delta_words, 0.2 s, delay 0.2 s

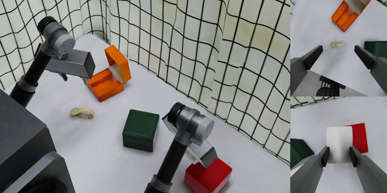R 149 943 557, 27 94 23, 61 2 -79, 31. L -221 894 789, 7 97 25, 97 0 -25, 64. Camera 1092, 0 78 63, 100 0 0

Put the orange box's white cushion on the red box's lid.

R right 23 down 3 near 21 tipnear 1 cw 2 close 12 L open 1
